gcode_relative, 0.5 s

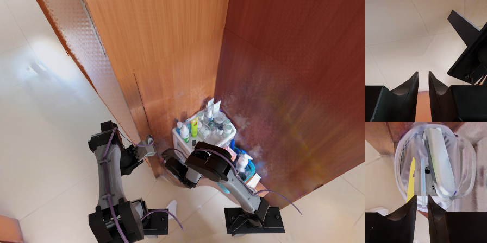R 276 95 109, 65 34 -68, 59 -79 18, 14. L 158 271 382, 10 -23 -97, -89 -46 2, 13. Camera -146 43 1160, 57 1 -82, -1 -100 -2

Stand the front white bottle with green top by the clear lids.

T1 G91 G1 X-6.4 Y-1.7 Z70.3 A0.1 B-0.1 C-0.2 S14.2
T2 G91 G1 X0.0 Y0.0 Z0.0 A0.0 B0.0 C0.0 S12.3
